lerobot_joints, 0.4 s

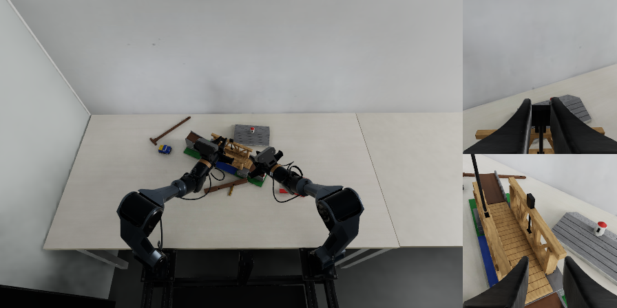R joints 26 98 -40 -19 -31 9, 390 -80 151, 76 51 -40, 59 -80 9, 30. L joints -33 98 -45 -8 -40 5, 418 56 226, 89 -44 -13, -45 -89 -2, 16. Camera -170 17 1070, 53 0 -85, -1 -100 -1
{"right_j1.pos": 26.3, "right_j2.pos": 97.9, "right_j3.pos": -39.7, "right_j4.pos": -19.5, "right_j5.pos": -30.7, "right_j6.pos": 9.3, "right_grip.pos": 30, "left_j1.pos": -33.2, "left_j2.pos": 98.2, "left_j3.pos": -45.3, "left_j4.pos": -8.3, "left_j5.pos": -40.2, "left_j6.pos": 4.9, "left_grip.pos": 16}

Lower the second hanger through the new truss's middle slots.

{"right_j1.pos": 22.6, "right_j2.pos": 105.1, "right_j3.pos": -42.9, "right_j4.pos": -30.1, "right_j5.pos": -42.9, "right_j6.pos": 0.0, "right_grip.pos": 30, "left_j1.pos": -33.2, "left_j2.pos": 98.2, "left_j3.pos": -45.4, "left_j4.pos": -8.3, "left_j5.pos": -40.2, "left_j6.pos": 4.9, "left_grip.pos": 0}
